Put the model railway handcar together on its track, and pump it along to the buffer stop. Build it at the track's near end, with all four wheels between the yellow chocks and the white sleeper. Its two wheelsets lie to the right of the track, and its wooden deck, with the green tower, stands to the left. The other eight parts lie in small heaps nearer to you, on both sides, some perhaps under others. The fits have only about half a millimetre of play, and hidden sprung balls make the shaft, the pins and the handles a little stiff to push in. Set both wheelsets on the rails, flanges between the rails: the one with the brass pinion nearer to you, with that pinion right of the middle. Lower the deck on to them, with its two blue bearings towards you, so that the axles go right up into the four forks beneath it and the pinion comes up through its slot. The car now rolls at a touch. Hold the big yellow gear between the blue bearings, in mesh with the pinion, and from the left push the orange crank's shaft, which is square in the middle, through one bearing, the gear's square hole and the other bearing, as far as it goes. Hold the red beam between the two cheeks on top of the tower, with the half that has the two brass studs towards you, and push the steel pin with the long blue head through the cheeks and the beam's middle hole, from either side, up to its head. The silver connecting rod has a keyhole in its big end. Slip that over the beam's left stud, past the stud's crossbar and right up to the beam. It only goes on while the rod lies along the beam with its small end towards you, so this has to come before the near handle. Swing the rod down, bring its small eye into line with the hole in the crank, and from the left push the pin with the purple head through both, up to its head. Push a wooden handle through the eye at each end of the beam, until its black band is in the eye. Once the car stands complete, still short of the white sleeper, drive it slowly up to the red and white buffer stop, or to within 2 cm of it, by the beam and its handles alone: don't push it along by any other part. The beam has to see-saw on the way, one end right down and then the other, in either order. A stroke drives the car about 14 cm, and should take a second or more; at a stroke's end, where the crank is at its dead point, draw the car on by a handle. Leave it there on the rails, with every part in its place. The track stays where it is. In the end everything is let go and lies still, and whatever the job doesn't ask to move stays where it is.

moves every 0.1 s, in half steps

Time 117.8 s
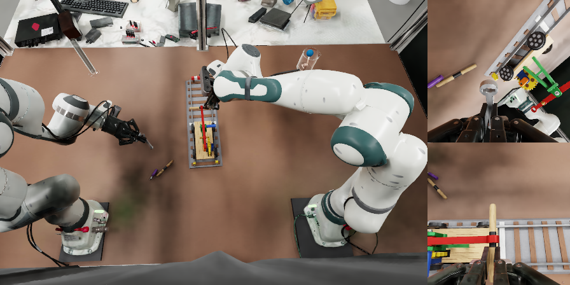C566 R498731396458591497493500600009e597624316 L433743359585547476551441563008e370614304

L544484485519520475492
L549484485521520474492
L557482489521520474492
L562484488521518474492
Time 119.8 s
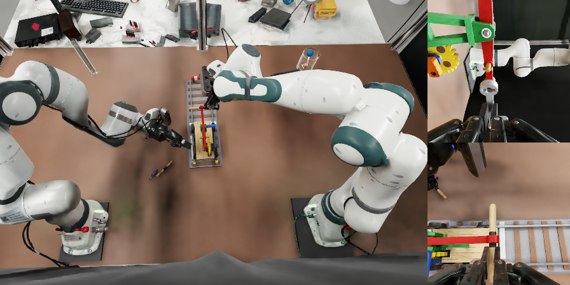C566 R498731396458591497493500600009e597624316 L483732347591501457501400500008e370631336

L517504502
L518504501500500497492
L517502502
L511502504
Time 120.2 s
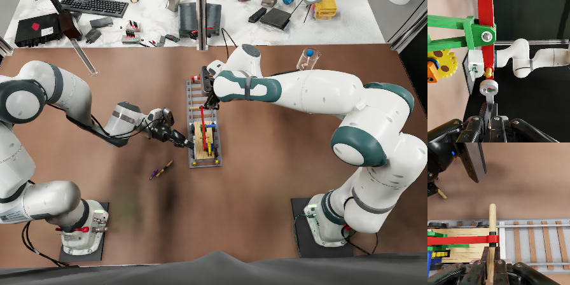C566 R498731396458591497493500600009e597624316 L486733347590500457499400499008e371632338

L504500502
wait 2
L507502500
L513502500
L518504501503500500492
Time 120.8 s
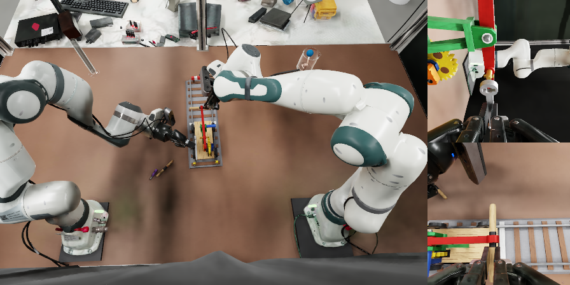C566 R498731396458591497493500600009e597624316 L488733347590500457500400499008e371633338

L520504503
L515504504
L514502502
L512502503
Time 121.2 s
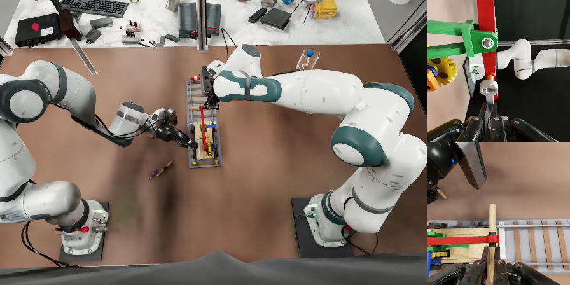C566 R498731396458591497493500600009e597624316 L490733348590500457499400498008e372634339

L513500500
L511500502
L511500502
L512502503
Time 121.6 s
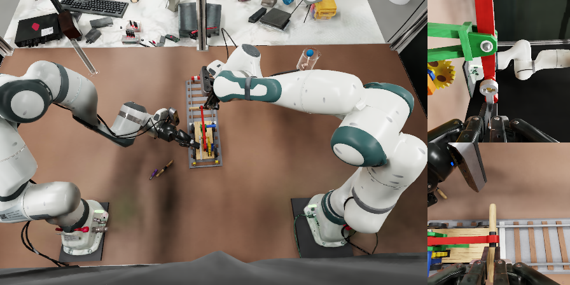C566 R498731396458591497493500600009e597624316 L492733348590500457499400498008e373634339

L512502503
L511502502
L511502502
L508502501
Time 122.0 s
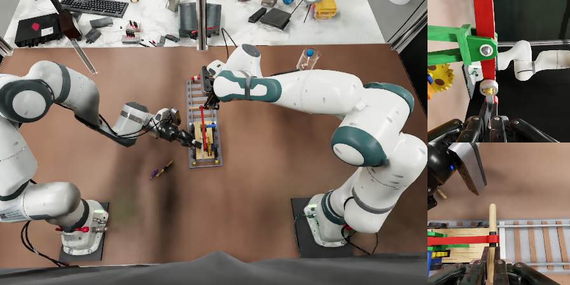C566 R498731396458591497493500600009e597624316 L494733348590500457499400498008e374635340

L506502501
hold
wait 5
L501506502517500502492
L501510502532500503492
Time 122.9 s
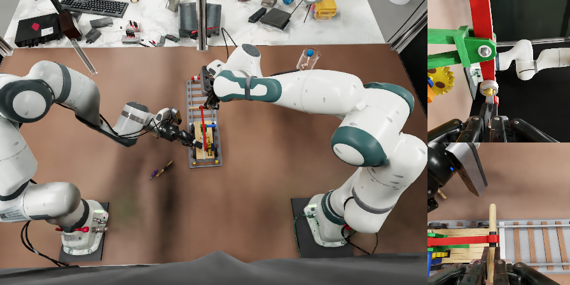C566 R498731396458590497493500600009e597623316 L495734348590502457499400494008e374635340

L498512501539500505492
L498512501539498505492
L497512502538500504492
L497512502538500504492
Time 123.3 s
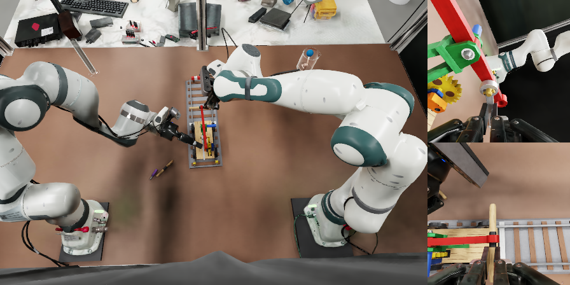C566 R498731396458591497493500600009e597623316 L495737349590519460502407462008e377629332

L496510505537500502492
L496510505537500502492
L495510506536500505492
L495510506536500505492
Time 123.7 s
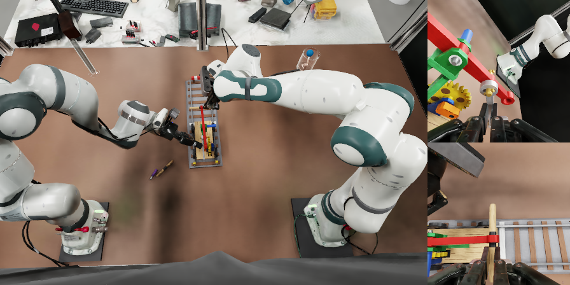C566 R498731396458591497493500600009e597623316 L494739350589531466504421439008e379625326

L494510509538500504492
L494508509538500504492
L494508509538500504492
L494508509538500504492
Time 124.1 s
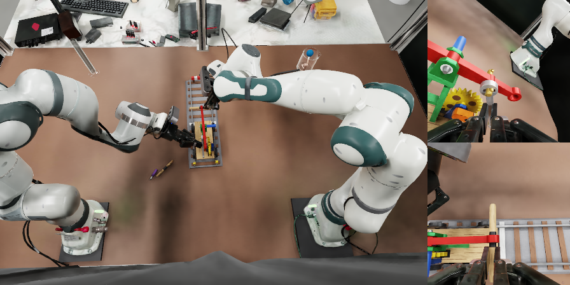C566 R498731396458591497493500600009e597624316 L494741352588542476505442419008e381621319

L496506511538500504492
L496506511537498502492
L496506511538498504492
L494504512540500503492
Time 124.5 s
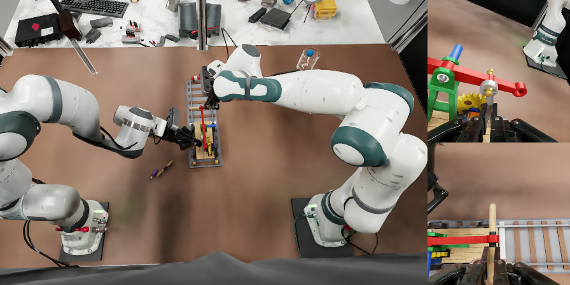C566 R498731396458591497493500600009e597624316 L493742355587549488506466406008e383619314

L495504514538500504492
L496504515538498501492
L495502514537498502492
L495502514537500502492
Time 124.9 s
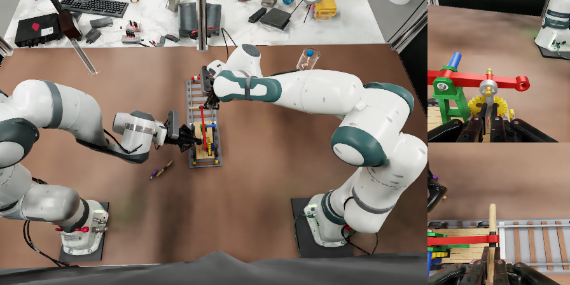C566 R498731396458591497493500600009e597624316 L493743357585552502506493400008e384618311

L496500508522500503492
L496500505507498500492
L495500504
L497500502
L497500502
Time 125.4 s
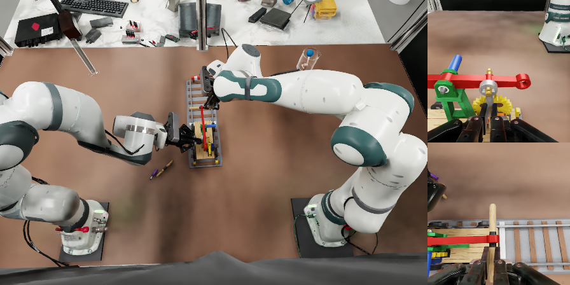C566 R498731396458591497493500600009e597624316 L493743358585552505507499400008e385618309

L497500502
L497500502
hold
hold
hold
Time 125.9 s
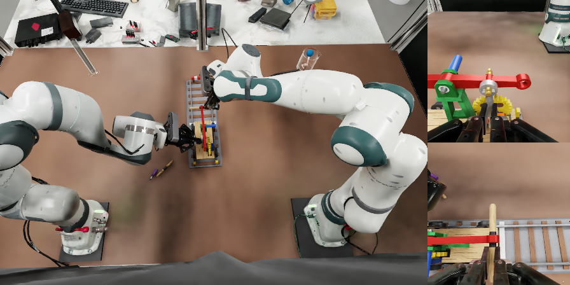C566 R498731396458591497493500600009e597624316 L493743358585552506507499400008e385618310

L498500501500500500518
L498500501500500500518
L498500501500500500517
L506496498502502499508
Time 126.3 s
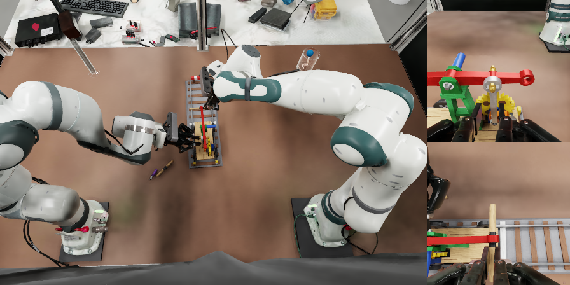C566 R498731395458591497492500600009e597624316 L492743358585552506507499400026e384618310

L504498499
L502498499
hold
hold
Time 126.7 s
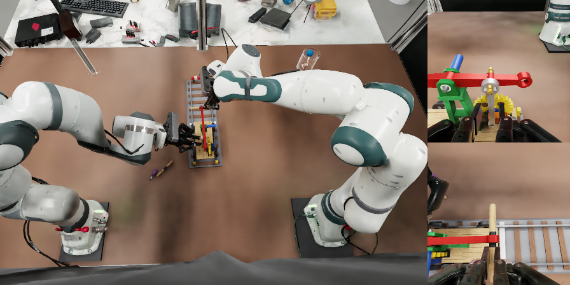C566 R498731396458591497493500600009e597624316 L493743358585552506507500400026e384617308

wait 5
L476482498
L452462496
L444454492501502502500
L454462485504506505500
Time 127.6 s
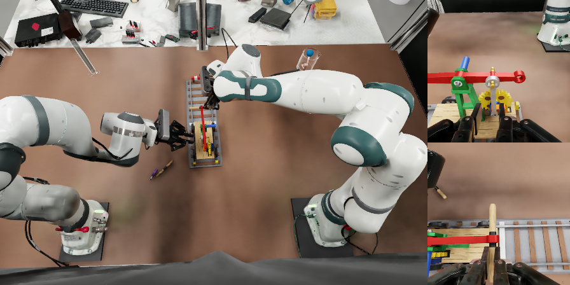C566 R498731396458591497493500600009e597624316 L484736357585553506506501400026e383614294

L469484489510512510491
L470496493515516514491
L474510492518520517494
L476516491520522520500
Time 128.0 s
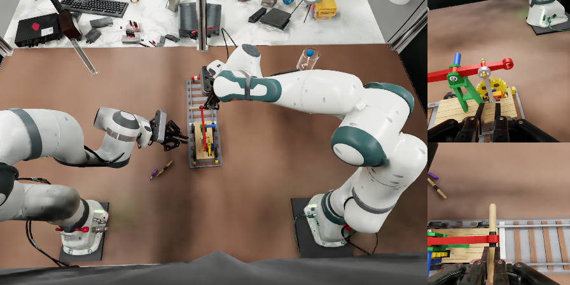C566 R498731396458591497493500600009e597624316 L479736356580560503495511401016e382613286

L479520489519524521500
L478522487519526521500
L479520489517526519500
L476520488517526519500
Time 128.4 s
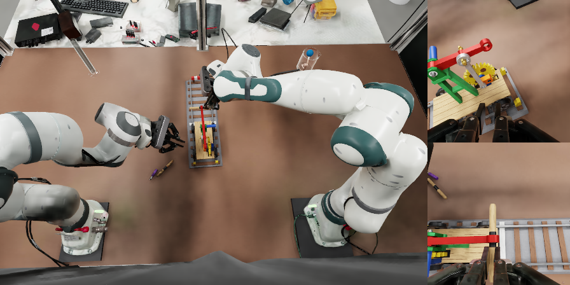C566 R498731396458591497493500600009e597624316 L474740353570572498474523406016e383613284

L478520487516528518500
L476518488516530518500
L477520490513530518500
L476520491513530518500
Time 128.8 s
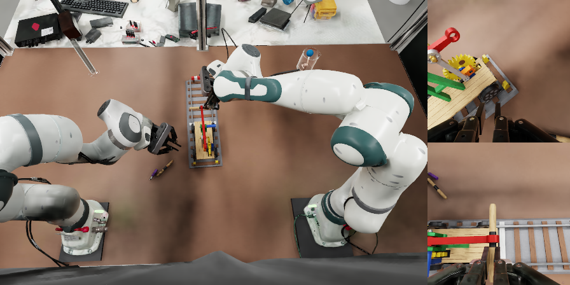C566 R498731396458591497493500600009e597624316 L468745350557582493448529419016e383613283

L477520490512532516500
L477522490511532517500
L479522489509532516500
L479520489506532515500
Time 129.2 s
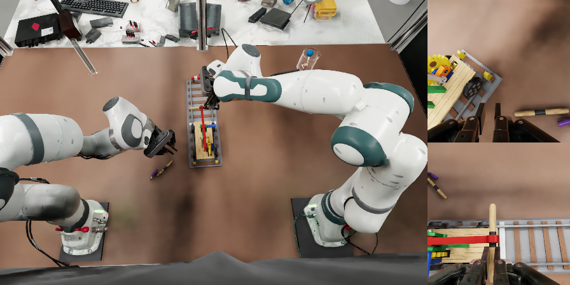C566 R498731396458591497493500600009e597624316 L463749348544589488428527437016e383613284

L479520489505534514500
L477520490505534514500
L478520491505534514500
L479520489504536515500
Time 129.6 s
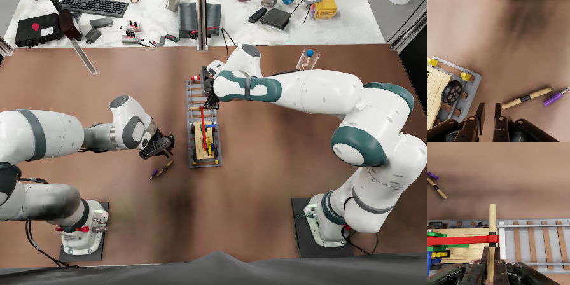C566 R498731396458591497493500600009e597624316 L458753345531594483412521458016e383613287

L479520489502536513500
L480520490500534513500
L477520490498536511500
L480520490498536511500
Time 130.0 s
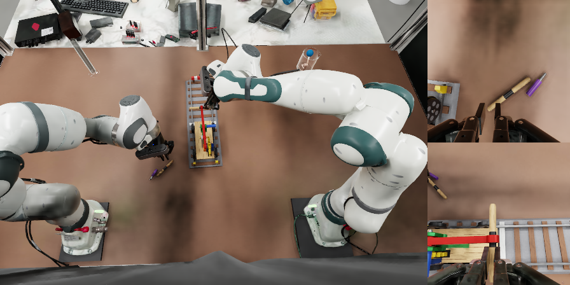C566 R498731396458591497493500600009e597624316 L452758343516596478402513483016e383614293

L478518491496536511500
L479520489496536511500
L480518490493536510500
L478520491493536510500
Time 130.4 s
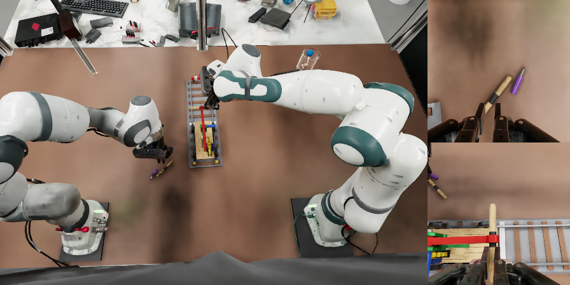C566 R498731396458591497493500600009e597624316 L448761341504596473400505506016e382614300

L478520491492536509500
L478520491490534507500
L490512493494520505500
L492510496494518505500
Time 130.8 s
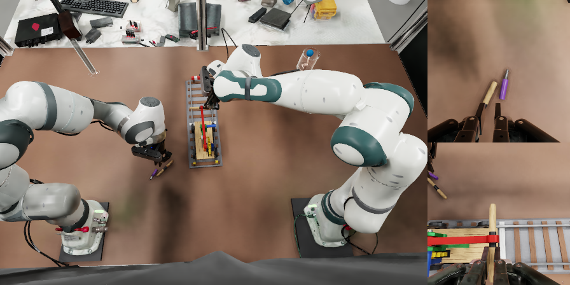C566 R498731396458591497493500600009e597624316 L443765339491595469404500529016e382617309

L488510494494522505500
L487514492491522504500
L496508498494512502500
L495506496494510502500
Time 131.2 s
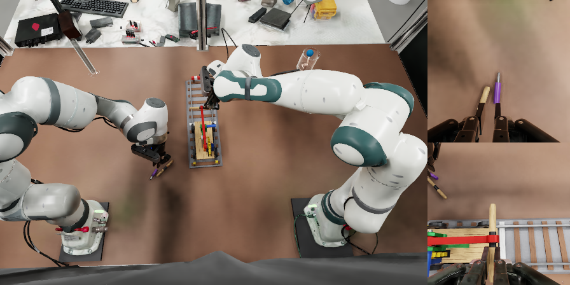C566 R498731396458591497493500600009e597624316 L441767338484593466409499541016e382619314

L494506495494514502500
L491510494492516503500
L490512497492514503500
L495508496494512502500e485516539
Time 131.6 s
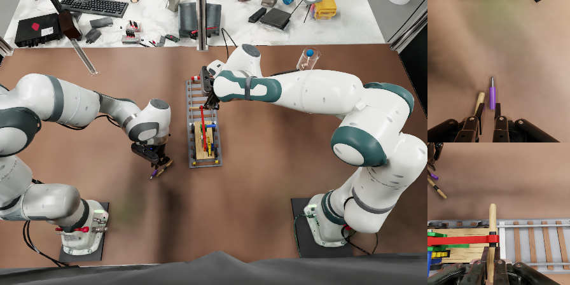C566 R498731396458591497493500600009e597624316 L439768336478591465413499550016e381620318

L498504497496506501500e485512529
hold
hold
L505500496
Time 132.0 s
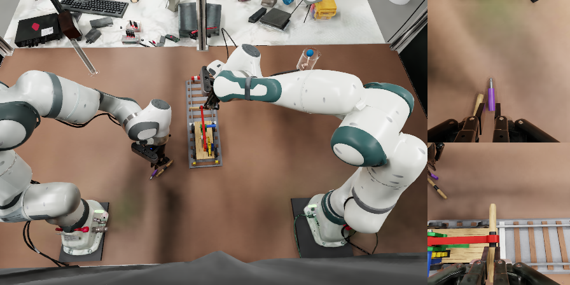C566 R498731396458591497493500600009e597624316 L439769336478591464414499551016e380622321

hold
hold
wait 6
L499516498500498500500
L498528497500496500500
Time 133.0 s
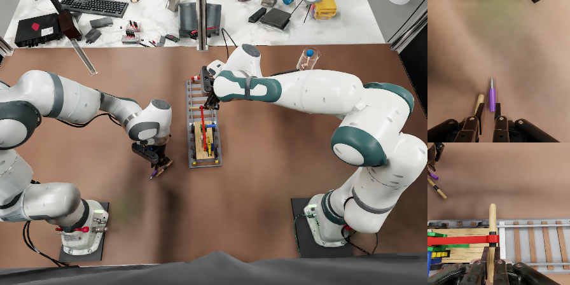C566 R498731396458591497493500600009e597624316 L439770336478590463414500551016e380622322

L498528497
L497522500
L497516500503498500500e485514526
L499520498e481518532
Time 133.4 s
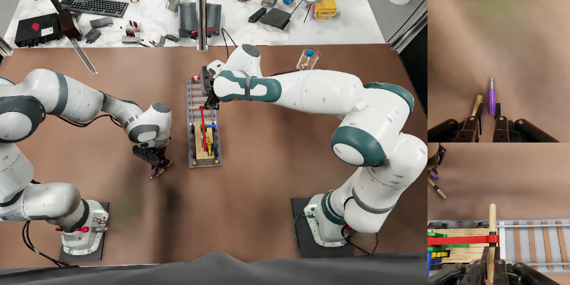C566 R498731396458591497493500600009e597624316 L438774335478590463413499549016e379625326

L499516498
L498512501
L500510500
L499516498
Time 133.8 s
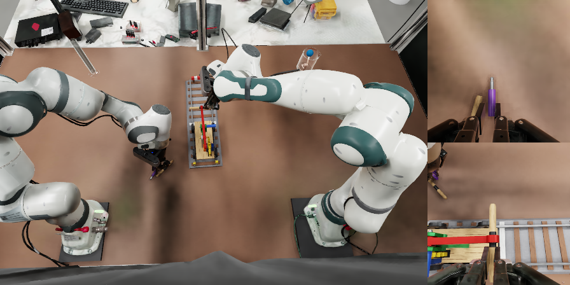C566 R498731396458591497493500600009e597624316 L438777335479590463413500549016e378627330

L498512501e487512520
L498508501e486512518
L500504503
hold
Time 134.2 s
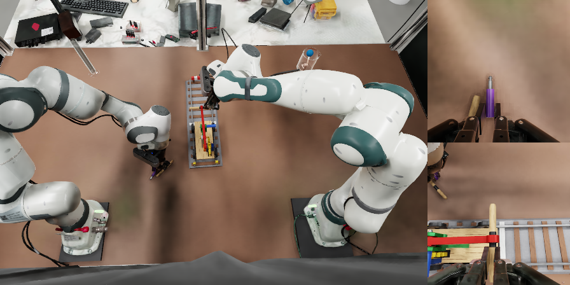C566 R498731396458591497493500600009e597624316 L438778335479590463413500549016e376629333

hold
L500500500501498502484
L500500503503498500484
L498500501502500499487
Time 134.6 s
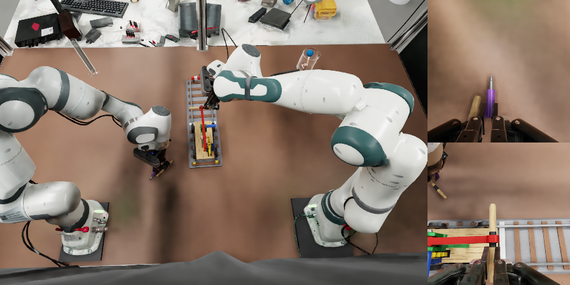C566 R498731396458591497493500600009e597624316 L438779335479590463412499548010e376629333

L500500500500500500490
L499500498500500500490
L500500500500500500490
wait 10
L500464500501496502490
L503428500503494500490
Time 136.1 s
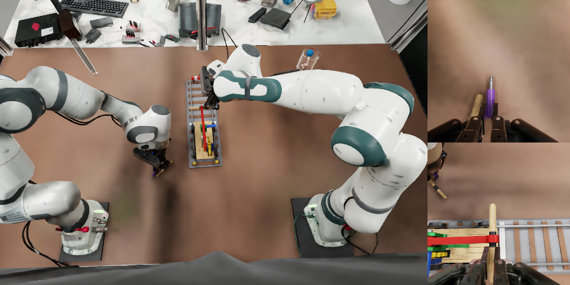C566 R498731396458591497493500600009e597624316 L439777335480591463412500547010e376628332

L502406503507488502490
L505412504507482502490e497446397
L512424503508472501490e509456396
L512428509510466500490
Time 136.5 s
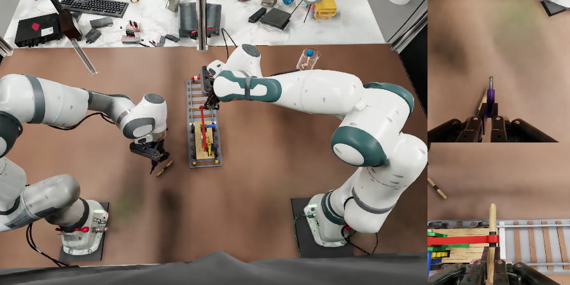C566 R498731396458591497493500600009e597624316 L441758338485593466405496531010e377617307

L512428509511466502490
L518428501512466503490e609500287
L532416506513462498490e547512351
L526416508508462494490
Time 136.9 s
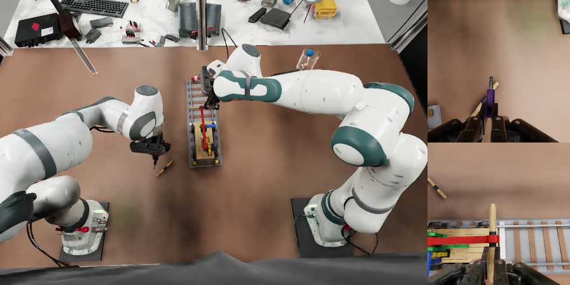C566 R498731396458591497493500600009e597624316 L445743339491596473400492505010e392616272

L508442514505464496490
L518446511509466498490
L524458502509466498490e491506459
L519472505506464495490e489502476
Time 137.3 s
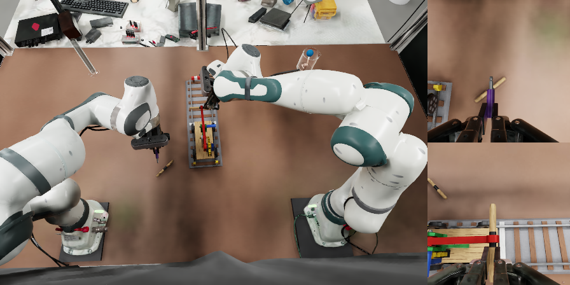C566 R498731396458591497493500600009e597624316 L448733342499597477403494478010e393618263

L517490509504464495490
L521498511505464496490
L523500507506464495490
L520500510506464495490
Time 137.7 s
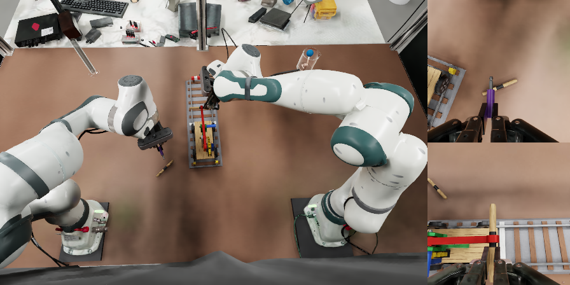C566 R498731396458591497493500600009e597624316 L451733345507598481412497452010e392618261

L518500511504464495490
L523498510504466495490
L521498511502466493490
L520498510502464493490
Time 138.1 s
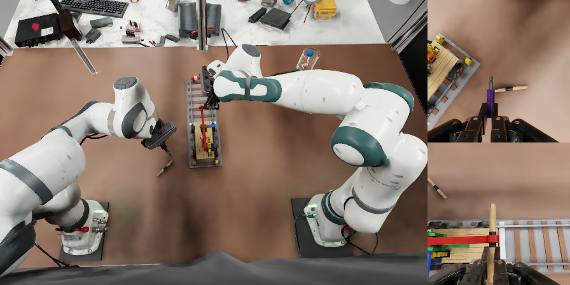C566 R498731396458591497493500600009e597624316 L454732347514598485426501433010e394620258

L520500510501464492490
L520502510501464492490e497502492
L520510510501464492490e497500500
L523514510500464490490
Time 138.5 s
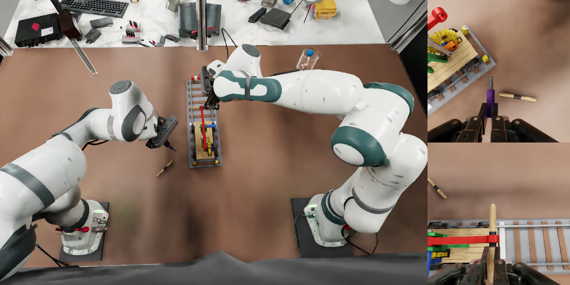C566 R498731396458591497493500600009e597624316 L458734350523597492450504414010e394620257

L523524510499466488490
L521530511497466490490
L523534510497464490490
L524532512497466490490
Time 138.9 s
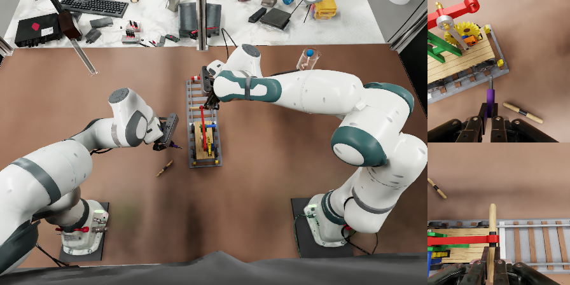C566 R498731396458591497493500600009e597624316 L462739352530595496472505404010e395620260

L521534511497466490490
L521534511496466488490
L525534513496468488490e494484562
L528532511494470489490e491484574
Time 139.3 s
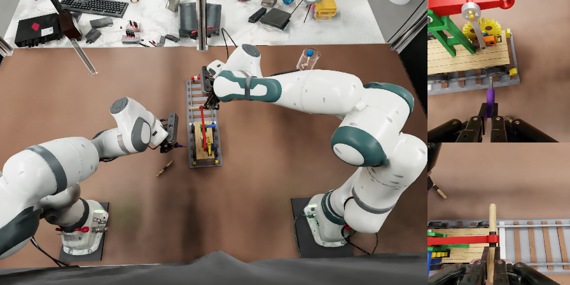C566 R498731396458591497493500600009e597624316 L465746354537593502497503400010e396618268

L536532511496480491490
L537526509498488494490
L533520507499492496490
L527516502
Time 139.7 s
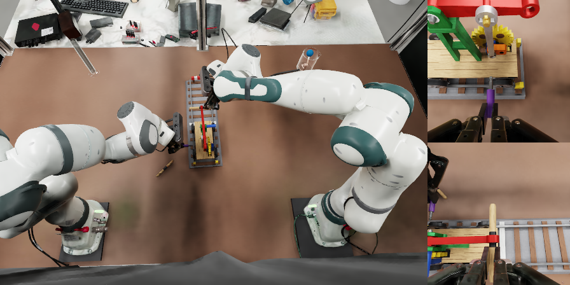C566 R498731396458591497493500600009e597624316 L472752356541591504509500400010e397617281

L523514500
L521512501
L518508504
L515508504
